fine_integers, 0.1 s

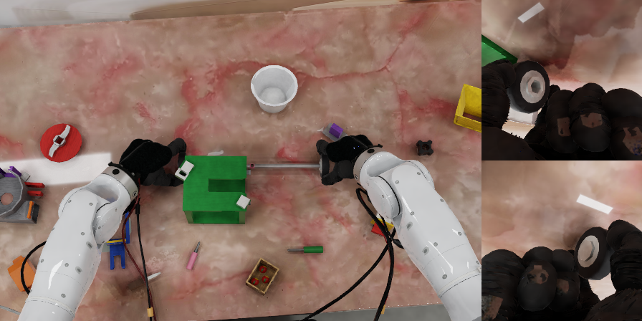R 481 -249 21, -12 51 -85, -97 10 20, 49, tips 0 -116 203, 0 -180 202, 8 -122 129, 21 -120 123, 32 -118 111. L 518 77 18, -8 -71 -70, 100 -10 -1, 50, tips -18 113 192, -16 177 195, -1 122 125, 9 123 120, 18 125 100. Camera 79 -20 1214, 34 -3 -94, -9 -100 0
48088,-24893,2123,-18242,21358,7014,4941,40,-11600,20273,-13,-18031,20231,824,-12169,12940,2121,-12034,12316,3154,-11789,11122,51828,7744,1762,18488,16825,-7863,4953,-1833,11273,19177,-1624,17696,19526,-84,12179,12549,880,12285,11972,1784,12464,10037

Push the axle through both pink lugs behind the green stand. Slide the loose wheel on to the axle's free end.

48063,-24377,2169,-18227,21377,7012,3744,-8,-11590,20281,-36,-18064,20239,824,-12169,12940,2121,-12034,12316,3154,-11789,11122,51673,7371,1867,18513,16808,-7845,3743,-1861,11301,19174,-1665,17752,19541,-85,12179,12548,879,12285,11972,1783,12464,10037
